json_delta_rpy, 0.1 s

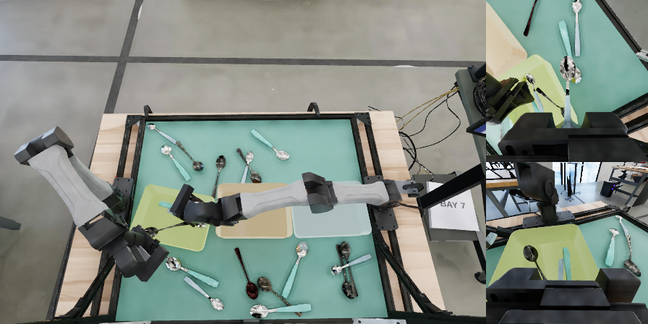R -27 221 39, 35 77 -53, 92 -40 2, 37. L -136 325 114, 1 -25 -97, -77 61 -17, 12. Camera -297 19 1019, 42 0 -91, -1 -100 -1

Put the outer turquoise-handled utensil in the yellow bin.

{"right": {"position": {"x": -3.3, "y": -7.6, "z": 7.1}, "rotation": {"roll": -0.9, "pitch": -0.2, "yaw": 1.5}, "grip": 0.49}, "left": {"position": {"x": 7.9, "y": 2.4, "z": 3.6}, "rotation": {"roll": 0.5, "pitch": 0.4, "yaw": 1.8}, "grip": 0.00}}
